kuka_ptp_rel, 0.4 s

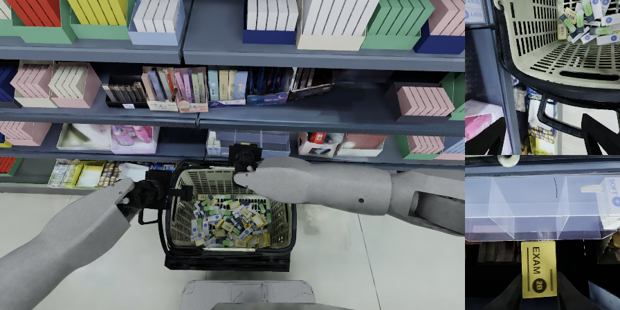R joints -51 -28 92 95 89 -5 70, 583 17 577, 76 -5 -65, 8 100 2, 29. L joints -5 58 -29 -120 -36 34 51, 433 267 579, 43 -9 -90, -90 7 -44, 67. Torso joints -520. Base. Camera 160 61 1260, 50 0 -87, 0 -100 0

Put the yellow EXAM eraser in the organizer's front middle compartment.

R: PTP_REL {A1 0.30, A2 0.89, A3 -0.93, A4 -3.85, A5 -0.72, A6 2.23, A7 -2.30}
R: GRIP(19.3)
L: GRIP(66.8)
